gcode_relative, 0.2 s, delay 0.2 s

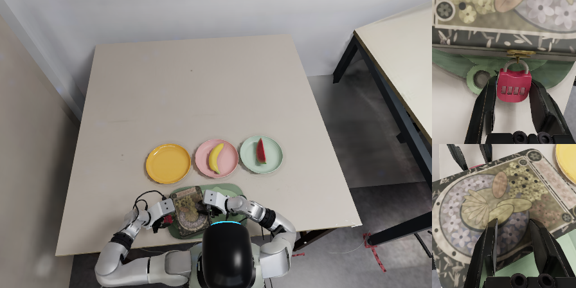R 222 76 84, 15 85 -51, 99 -16 2, 31. L 190 201 36, 15 -52 -84, -96 -29 1, 31. Camera -84 40 1076, 51 -3 -86, -4 -100 1

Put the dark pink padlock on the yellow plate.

T1 G91 G1 X-0.5 Y0.2 Z0.1 A0.0 B0.0 C0.0 S30.2
T2 G91 G1 X0.0 Y0.9 Z4.5 A8.0 B2.2 C0.5 S0.0
